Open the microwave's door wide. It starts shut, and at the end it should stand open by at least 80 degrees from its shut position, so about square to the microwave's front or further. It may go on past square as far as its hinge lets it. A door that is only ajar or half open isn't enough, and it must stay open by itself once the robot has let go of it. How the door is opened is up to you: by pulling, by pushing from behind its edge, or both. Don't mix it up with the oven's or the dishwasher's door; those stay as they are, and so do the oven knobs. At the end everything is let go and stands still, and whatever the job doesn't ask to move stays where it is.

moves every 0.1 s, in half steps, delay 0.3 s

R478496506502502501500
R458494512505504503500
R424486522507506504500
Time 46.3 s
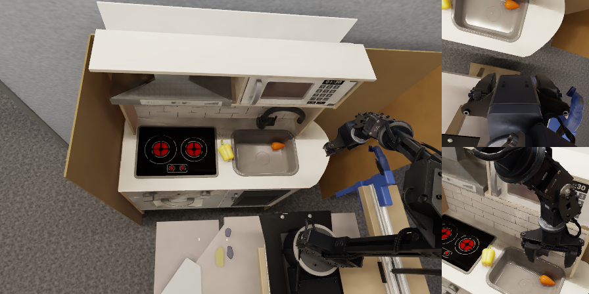C566 R590641312507599510405510470054

R399480526509508505500
R385478530510504506500
R389480530510504506500
R392480538509504508500
R392478545510504506500
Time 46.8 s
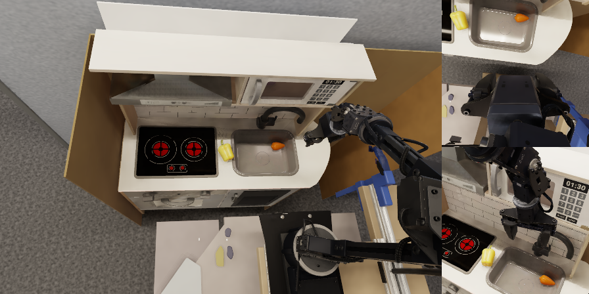C566 R570638317504599515402507482054

R400480559510506506500
R405486570509504505500
R432492571507504504494
R455498569507504504494
R478502557503502502486
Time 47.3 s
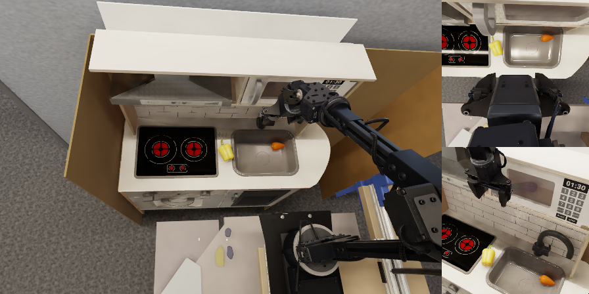C566 R545631329499597523400500493054

R490506545500498500489
R496504530501498498484
R499504521501498498489
R502504513500498500466
R502504508500498500470
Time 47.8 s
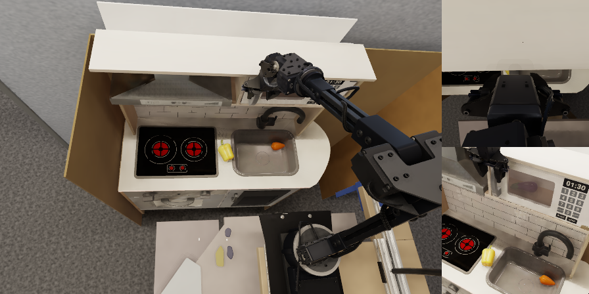C566 R538631341497597526400498496034

R501502505501498498484
R501504505501500498488
R501504505502500501488
R501502505502500501488
R503502506
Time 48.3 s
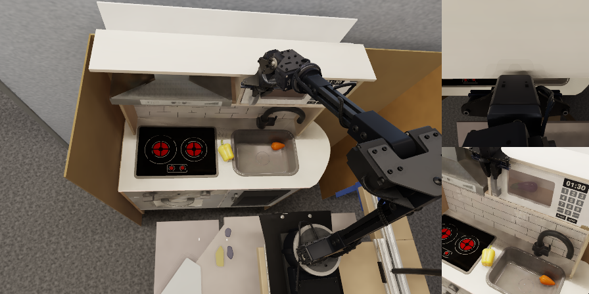C566 R538631342498597526400499494012

R502504504
R502504504
R501502505
R502504504
R502504504
R501504505
R501502505
R501502505
R504504505
R504504505
R501502505
R501502505
R502504504
R501504505
R501502505
R501502505
R501502505
R501502505
R504504505
R501502505
R502504504
R501504505
R502504504
R501502505
R504504493500494500490
R508504479500488500490
R515502455502476501490
R519506428500464500490
R532504410497456498490
R540500412500454500490
R550502411500454500490
R557502415503454499490
R565500422503454499490
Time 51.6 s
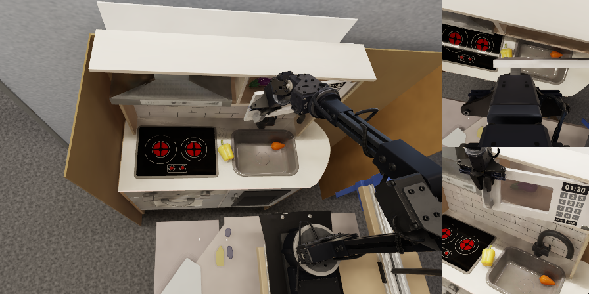C566 R543631325490597524407499464012

R571500428503456499490
R579502433503456499490
R585502439503456499490
R592502447503456499490
R596502452503456499490
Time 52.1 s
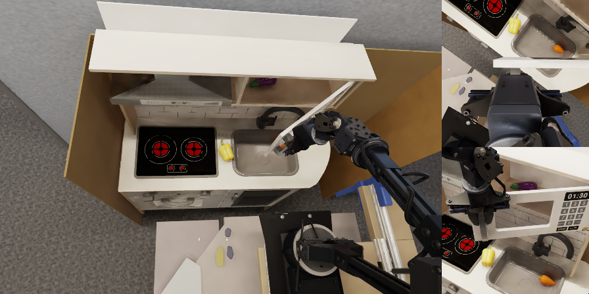C566 R559631305481597518430499429012

R601502460501456498490
R604502466501456498490
R606504474501456498490
R607504480500454500490
R595506489498460499490
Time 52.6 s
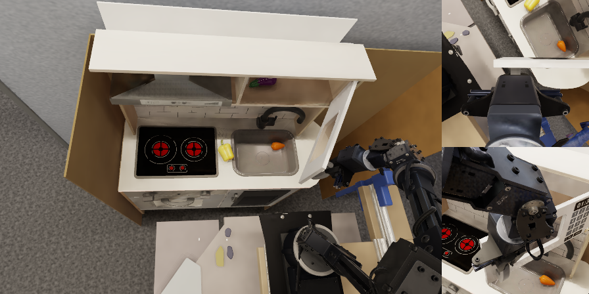C566 R581631293476597510464500407012

R582506495498466499490
R563504500501474498490
R544506500501482498490
R523506500501490498490
R512504500501494498490
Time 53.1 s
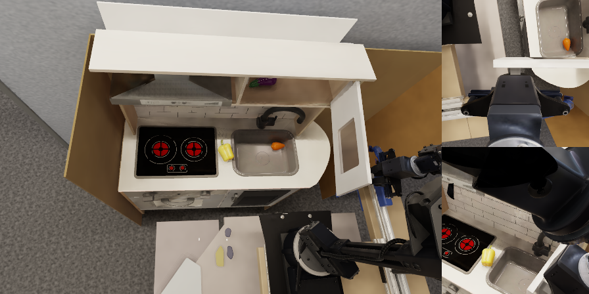C566 R601631290474597501496500400012

R507504500
R507504500
R507504500
R507504500
R507504500
R507504500
R507504500
R506504501
R507504500
R507504500
R507504500
R507504500
R507504500
R503504499
hold
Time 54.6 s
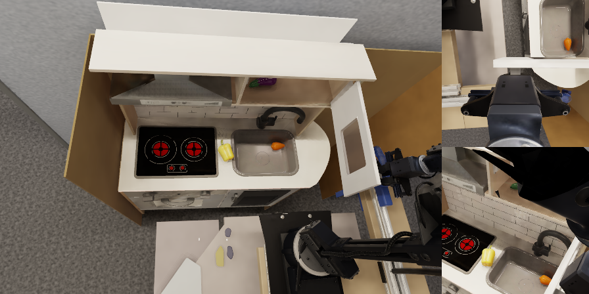C566 R604631290474597500500500400012

hold
R500502500500498500518
R500502500500498500518
R500502500497500501514
hold
hold
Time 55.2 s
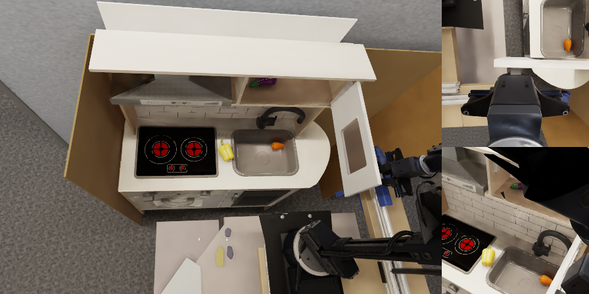C566 R604631290474597499502500400027

hold
hold
R506486501502504497515
R512472500501502494515
R519448511501502487518
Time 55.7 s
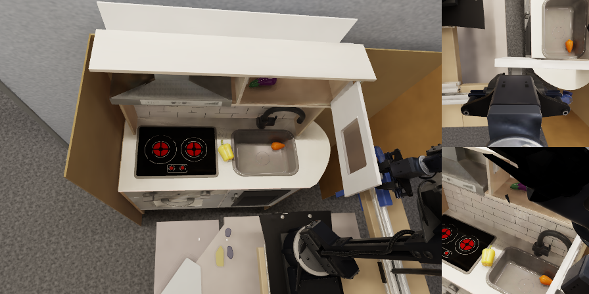C566 R604631290474596498503499400028

R522428522500502484511
R518432529503500483506
R510448534503500488500
R502472520500500493500
R499490509
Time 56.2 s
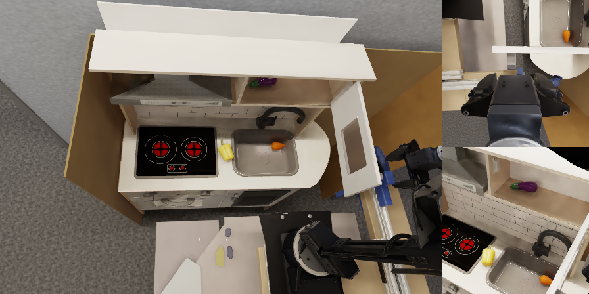C566 R609620294483599499502499400052

hold
hold
hold
hold
hold
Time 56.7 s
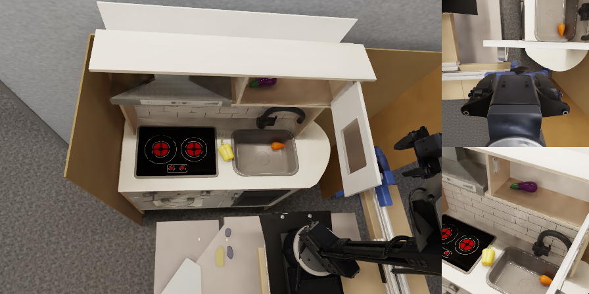C566 R610617296486599499502499400052

hold
hold
hold
hold
hold
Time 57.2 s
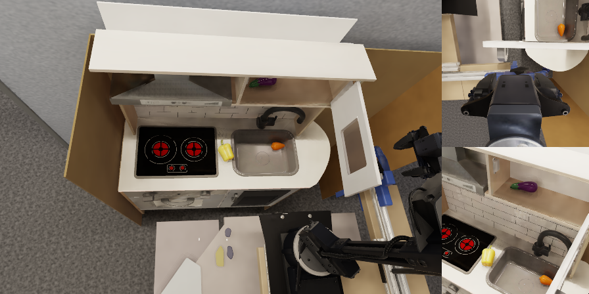C566 R609617296486599499502499400052

hold
hold
hold
hold
hold
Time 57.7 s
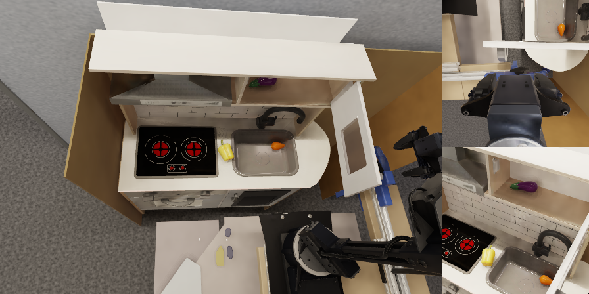C566 R609617296486599499502499400052

hold
hold
